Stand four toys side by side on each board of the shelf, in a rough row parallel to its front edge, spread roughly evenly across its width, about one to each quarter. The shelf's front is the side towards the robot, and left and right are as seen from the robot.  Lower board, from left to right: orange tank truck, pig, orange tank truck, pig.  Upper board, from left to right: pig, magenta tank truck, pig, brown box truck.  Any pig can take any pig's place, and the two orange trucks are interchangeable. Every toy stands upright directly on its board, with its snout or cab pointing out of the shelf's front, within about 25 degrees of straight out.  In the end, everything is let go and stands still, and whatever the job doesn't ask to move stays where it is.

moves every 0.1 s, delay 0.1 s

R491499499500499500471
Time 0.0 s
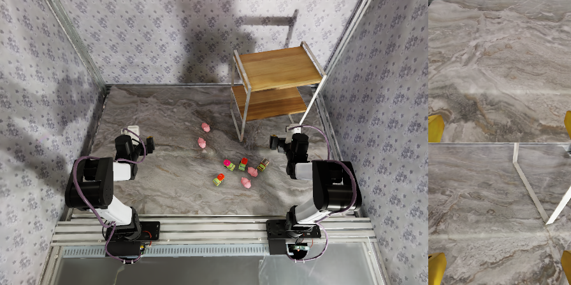C559 R579722389504547588600496498093 L416724388494548588600502506093

R482497498500498500471
R466494496500497501484
R457492494500497501500
R447487492501497502500
R443484492502497502500
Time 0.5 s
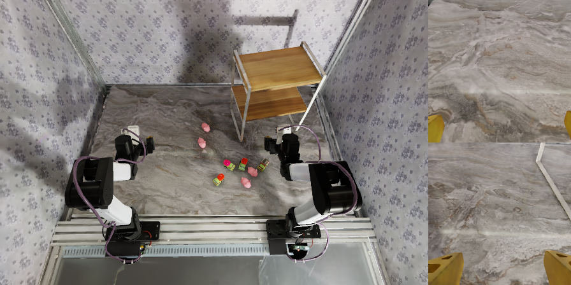C559 R566722387496548588600496507064 L416724388494548588600502506093

R441483492502497502500
R440480495503498503500
R440476498505498504500
R438476499505498504500
R441486497504498504500
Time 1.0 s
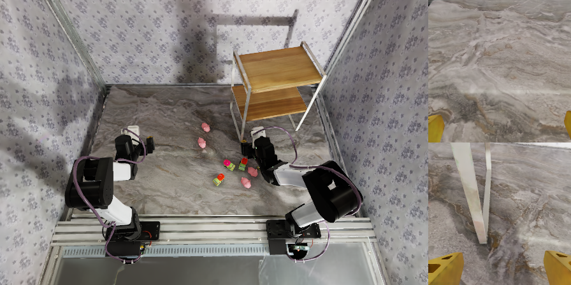C559 R538718382483547587598496521064 L416724388494548588600502506093

R442495495503498503500
R443504497504497503500
R439505502506497504500
R437503508508497507500
R435499511509498509500
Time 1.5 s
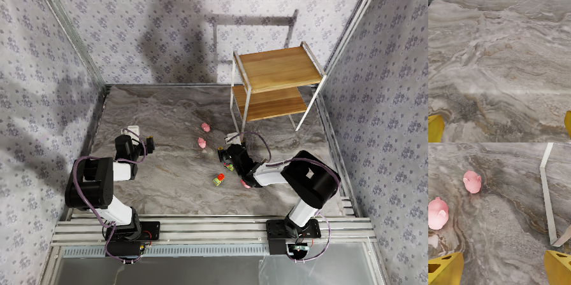C559 R513724377473549583594494533064 L416724388494548588600502506093

R442494512509499510500
R448493512508500509500
R462491511507501508500
R472491510506502507500
R484490508505503506500
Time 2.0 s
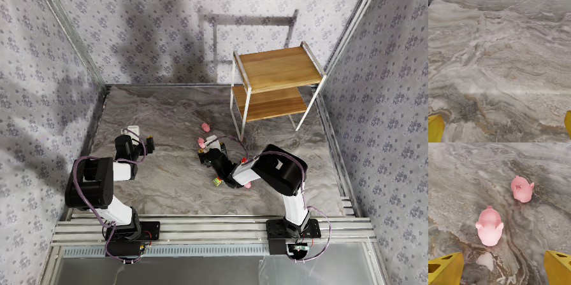C559 R493729378466544583592496539064 L416724388494548588600502506093

R490489507504503506500
R493488507504503506500
R493488507503503506500
R494489506503503505500
R494490506503503505500
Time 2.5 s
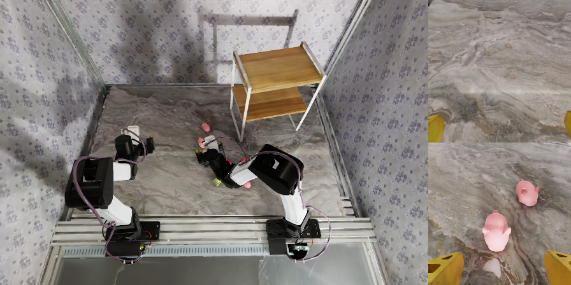C559 R491729379466542584592497539064 L416724388494548588600502506093

R494490506503503504500
R494490506503503504500
R494490506503503504500
R493490506503502505500
R494490506503502505500
R494492504502502504500
R496493503502502503500
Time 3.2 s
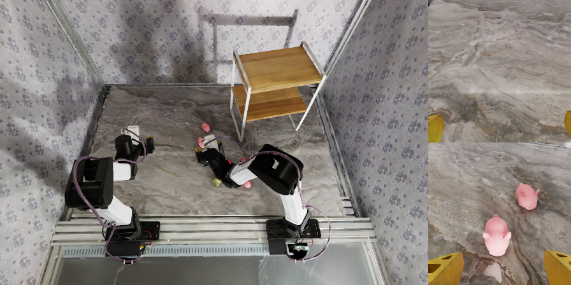C559 R491728379466541585592497538064 L416724388494548588600502506093

R496494503502502503500
R496494503502502503500
R496495503502501503500
R496495503502501503500
R496495503502501503500
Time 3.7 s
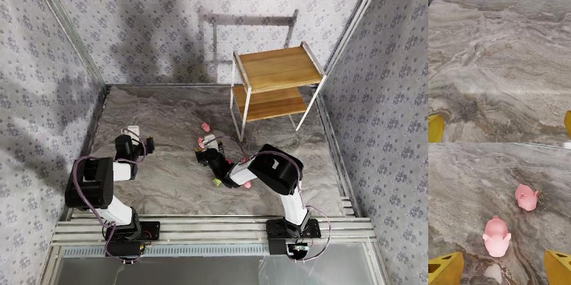C559 R491728380466540585593498538064 L416724388494548587600502506093

R496495503
R496495503
R496495503
R496495503
R496495503
R496495503
R497496502
R498496501
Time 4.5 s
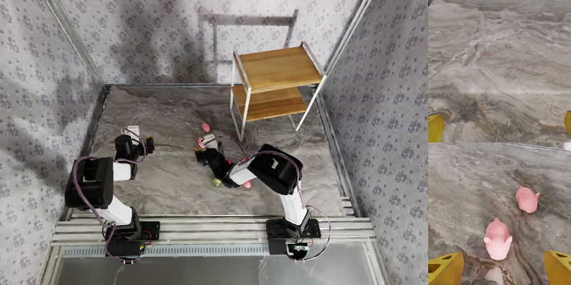C559 R490727380466539585593498538064 L416724388494548587600502506093

R499498501
hold
hold
R497502506
R494505511
R491511516
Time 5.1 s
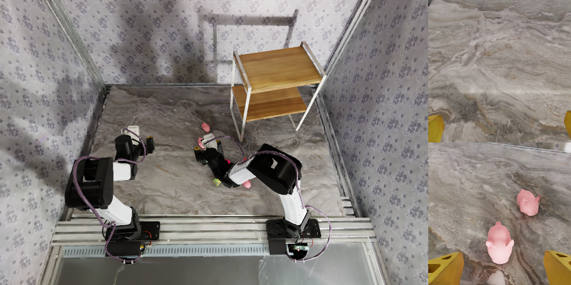C559 R489727381466538586593499537064 L416724388494548587600502506093

R492514518
R494512515
R498512513
R498510511
R497510509
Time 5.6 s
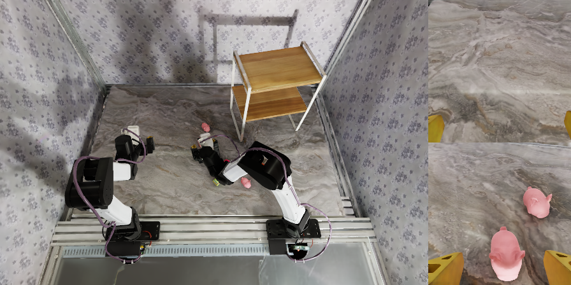C559 R486732386467538586593499536064 L416724388494548587600502506093

R497509507
R498507506
R498507506
R498508505
R498509505
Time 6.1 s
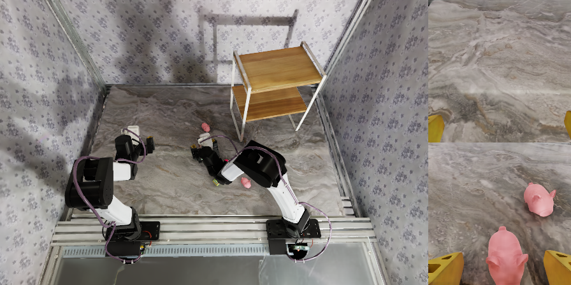C559 R485736388468538587594500535064 L416724388494548587600502506093

R499507503
R499503503
R499500503
R499501502
R499501502
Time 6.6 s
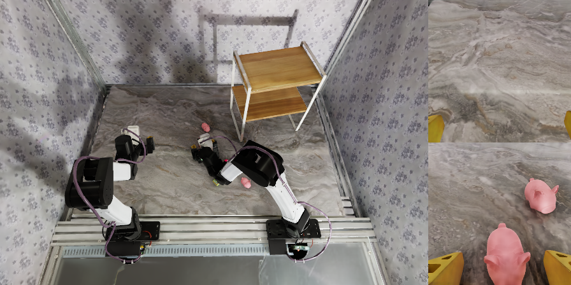C559 R485737388468537587594500535064 L416724388494548587600502506093

R499501502
R500501502
R500501502
R499501502
R499501502
R499501502
R500501502
R500502502
R500502502
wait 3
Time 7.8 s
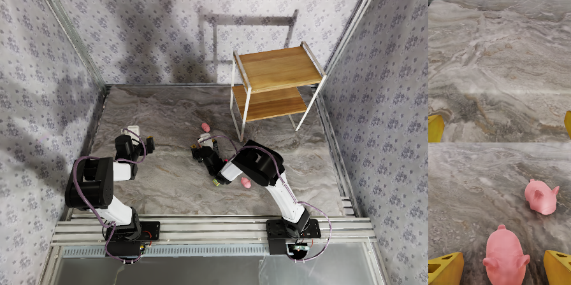C559 R485737388467538587594500535064 L416724388494548587600502506093

R500501501500498499460
R500501500500499499460
R500501500500499499472
R499501499500499499491
R499501500500499499495
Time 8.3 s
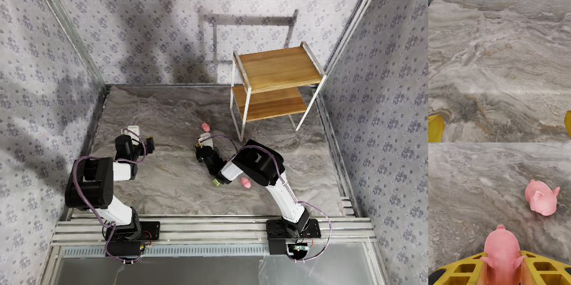C559 R485737389467538586593500536022 L416724388494548587600502506093

R499501499500499499495
R499501499500499499495
R502492498500499499505
R504483497
R515470492500500499500
R527457488
R538455484499502499500
R543464484499503498500
R545478482497503496500
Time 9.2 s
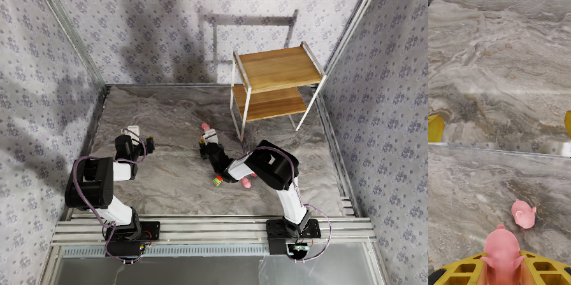C559 R491725387466535587594502535022 L416724388494548587600502506093

R537493483496502495500
R538495484496502495500
R540491484497502496500
R547489482497502496500
R538489485497502497500
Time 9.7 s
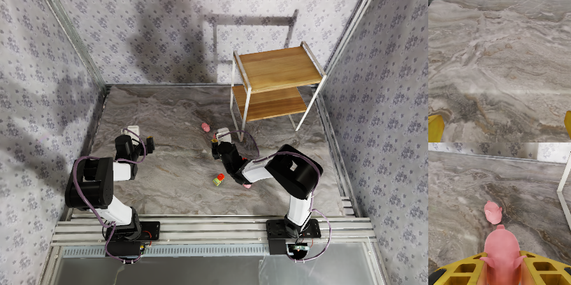C559 R506718383471537588595501531022 L416724388494548587600502506093

R536489487498502497500
R538492486497501496500
R546493484496502496500
R539495486497502496500
R536494487497501496500
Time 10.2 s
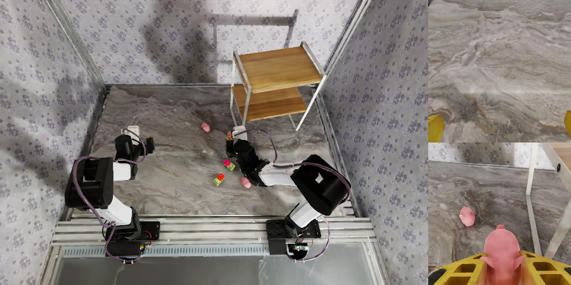C559 R520710381476535590597502525022 L416724388494548587600502506093

R538497487496501495500
R545496487496502495500
R536498488497501496500
R534499488496500496500
R535502489496500496500
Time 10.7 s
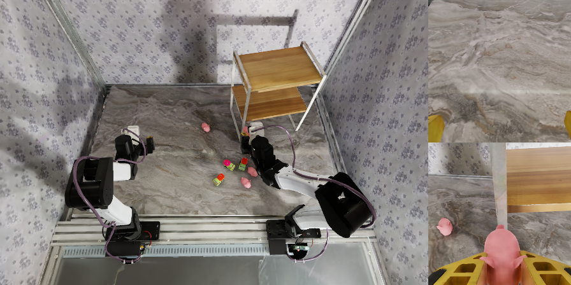C559 R534702381481533592598503520022 L416724388494548587600502506093

R542498490496501496500
R532500490497500496500
R530500491497499496500
R530502493496498496500
R537498495497500497500
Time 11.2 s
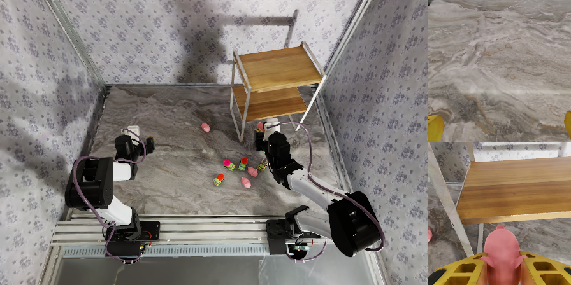C559 R549697382486532594599502514022 L416724388494548587600502506093

R528498494497499498500
R523495497498497498500
R524491502499497498500
R531484506501499499500
R521480506503498499500
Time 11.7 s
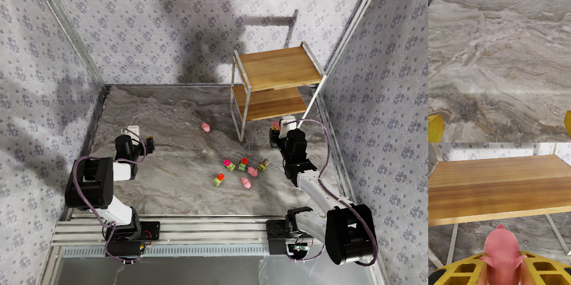C559 R565695384492534594600500508022 L416724388494548587600502506093

R518480508503496499500
R519482511502496499500
R523483514501497500500
R517486511501497500500
R509489509501496500500
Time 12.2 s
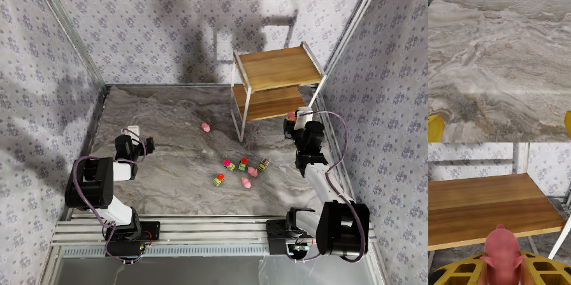C559 R577688390496530595600500504022 L416724388494548587600502506093

R505491508500496499500
R505491509501497499500
R505490509
R504491506
R503491505
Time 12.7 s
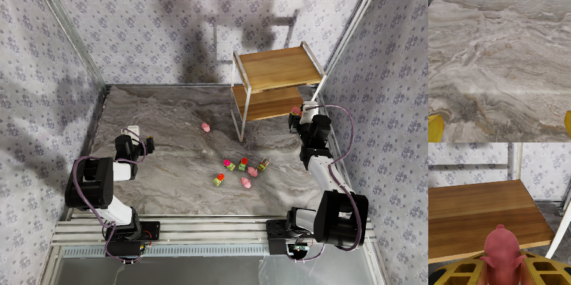C559 R582687394495530595600501505022 L416724388494548587600502506093

R500490505
R499491506
R499493507
R499493507
R499493504
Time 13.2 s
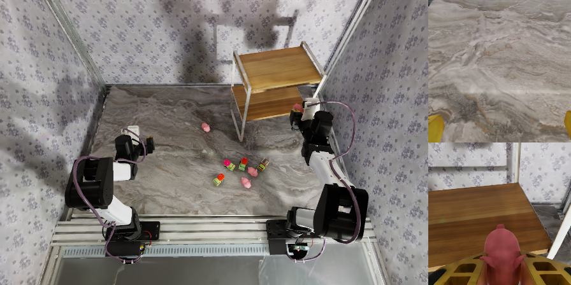C559 R583686397494530595600501506022 L416724388494548587600502506093

R498491501
R498491499
R498491499
R498491499
R498491499
R498491499
R498491499
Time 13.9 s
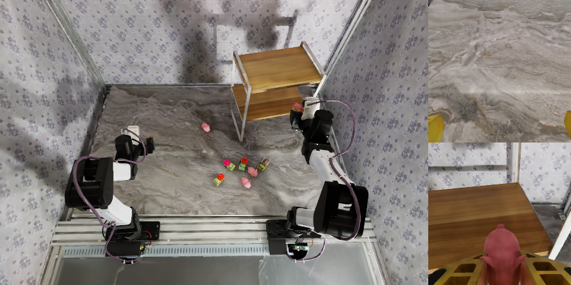C559 R583686398494530595600501506022 L416724388494548587600502506093

R498493499
R498494499
R499495498
R499495498
R499495498
R499495498
R499495498
R499496498
R499496498
R499495498
R499496498
R499496498
R499496498
R499495498
R499495498
R499496499
R499497499
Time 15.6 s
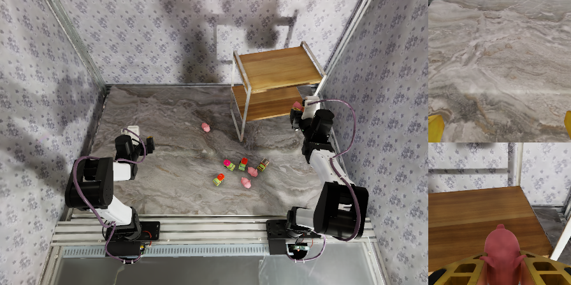C559 R583685398493529595600500507022 L416724388494548587600502506093

R499498499
R499497499
R500500506
R500502513
R501507523501501500500
R502514531
R504517533499501500500
R504514531498502500500
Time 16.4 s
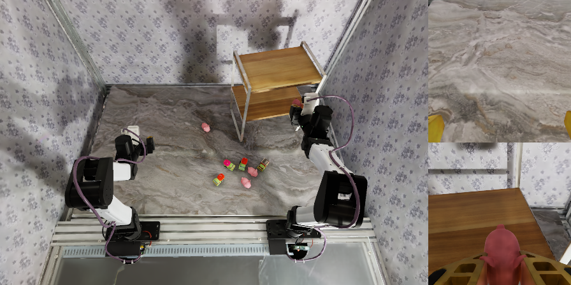C559 R584687404493530595600500507022 L416724388494548587600502506093

R503508525
R503509519499502499500
R502513514497502499500
R502516512496502499500
R501516510496502499500
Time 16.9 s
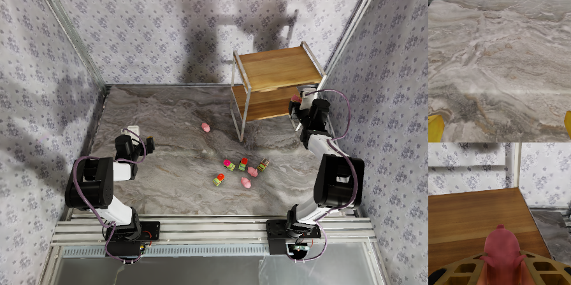C559 R585690412493532595600501507022 L416724388494548587600502506093

R501517508495502499500
R501518506496502499500
R501519505496502499500
R501521504496502500500
R500519504496502499500
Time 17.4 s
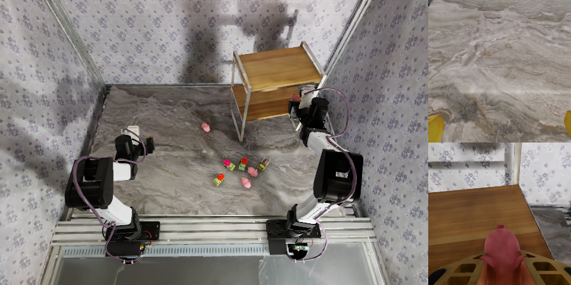C559 R586693414493534594600501508022 L416724388494548587600502506093

R500515503497502499500
R500511502
R500510502
R500510502
R500510502
R500510502
R500510502
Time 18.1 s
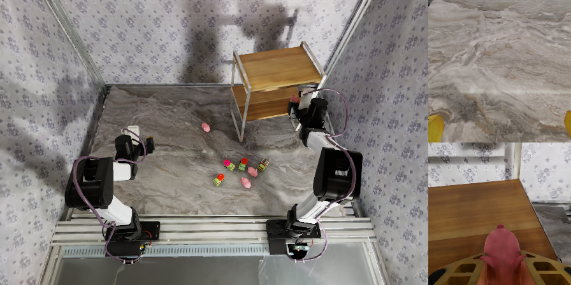C559 R586695415493535593600501507022 L416724388494548587600502506093

R500509502
R501506501
R501502500
hold
hold
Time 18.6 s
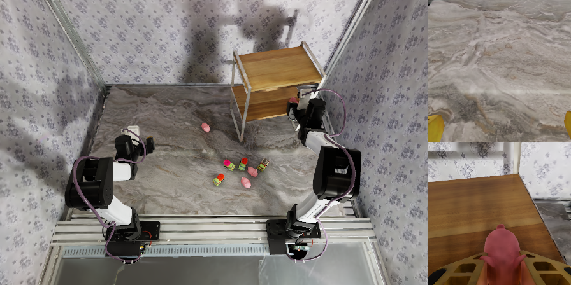C559 R586697415494537593600500506022 L416724388494548587600502506093

hold
R500501500500500500518
R500501500500500500518
R500501500500500500511
hold
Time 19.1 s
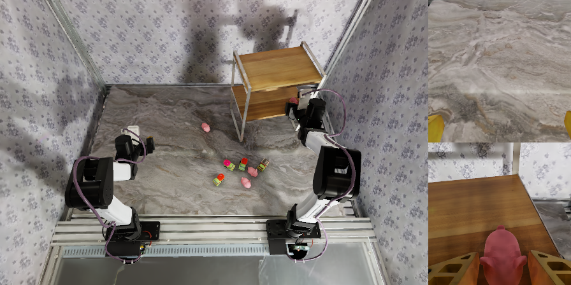C559 R586696415494537593600500506038 L416724388494548587600502506093

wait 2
R500495493
R500488486
R497481470
R494475455
R489483444497498500500
R485497442494495501500
R475522441488491501500
